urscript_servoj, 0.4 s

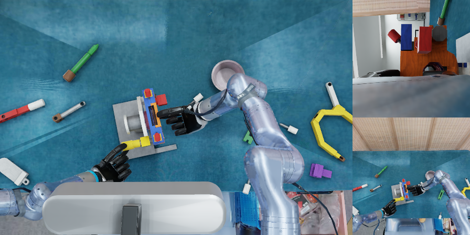R joints 87 -91 -9 -30 11 -67 70, 402 19 161, 18 98 1, 0 1 -100, 35, tips -17 92 118, -34 117 143, -35 76 91, -47 74 74, -61 70 60. L joints -48 -68 -10 -117 -1 17 -88, 314 118 115, 91 -41 -10, -14 -7 -99, 37, tips 10 93 122, 30 120 147, 31 83 91, 43 84 73, 56 79 58. Camera 235 -33 1152, 16 0 -99, 1 -100 0
servoj([1.5219, -1.5835, -0.1510, -0.5294, 0.1915, -1.1637, 1.2289]) # right
rq_move(169) # right
set_thumb([-0.017, 0.092, 0.118]) # right
set_index([-0.034, 0.117, 0.143]) # right
set_middle([-0.035, 0.076, 0.091]) # right
set_ring([-0.047, 0.074, 0.074]) # right
set_little([-0.061, 0.070, 0.060]) # right
servoj([-0.8302, -1.1928, -0.1677, -2.0461, -0.0179, 0.2909, -1.5400]) # left
rq_move(162) # left
set_thumb([0.010, 0.093, 0.122]) # left
set_index([0.030, 0.120, 0.147]) # left
set_middle([0.031, 0.083, 0.091]) # left
set_ring([0.043, 0.084, 0.073]) # left
set_little([0.056, 0.079, 0.058]) # left

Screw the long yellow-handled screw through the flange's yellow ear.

rq_move(255) # right
set_thumb([-0.017, 0.092, 0.119]) # right
set_index([-0.034, 0.116, 0.143]) # right
servoj([-1.2769, -1.1423, 0.1779, -1.5227, -0.2704, -0.6973, -1.8794]) # left
rq_move(145) # left
set_thumb([0.010, 0.093, 0.121]) # left
set_index([0.030, 0.119, 0.147]) # left
